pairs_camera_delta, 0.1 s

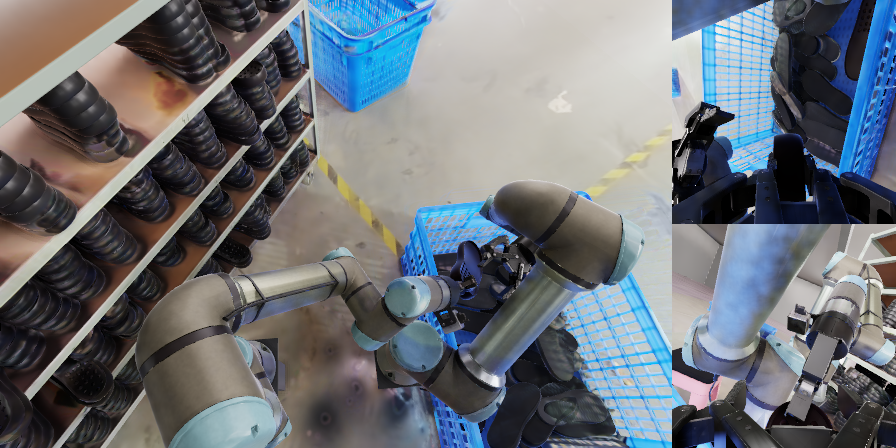R 381 143 856, -80 56 -22, -57 -82 -2, 88. L 322 169 890, 63 10 77, -71 48 52, 29. Camera 1452, -2 -47 -88

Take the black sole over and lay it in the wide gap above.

R: position x=+6 y=-1 z=-5 rotation rx=+0.2 ry=+0.1 rz=-0.1 | L: position x=+0 y=+0 z=+0 grip=-7
